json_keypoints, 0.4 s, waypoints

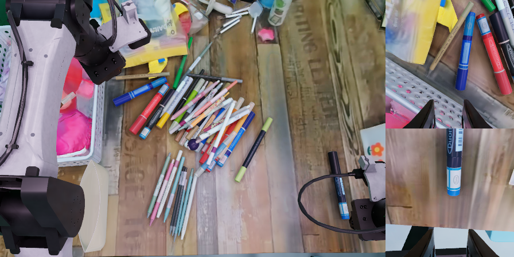R 135 -311 80, -4 3 -100, -8 -100 -2, 29. L 501 119 141, 19 -16 -97, -89 -44 -10, 26. Camera 157 8 723, 31 -5 -95, -15 -99 0
{"right": {"points": [139.1, -314.8, 199.7, 136.8, -287.2, 80.4, 132.7, -335.6, 79.2]}, "left": {"points": [478.3, 137.4, 257.6, 480.8, 108.8, 138.9, 521.5, 128.8, 143.7]}}

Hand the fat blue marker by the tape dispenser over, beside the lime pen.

{"right": {"points": [141.5, -315.8, 211.2, 142.8, -290.4, 91.4, 138.7, -339.5, 91.0]}, "left": {"points": [492.6, 80.2, 198.1, 498.6, 61.6, 77.4, 540.2, 81.4, 85.5]}}
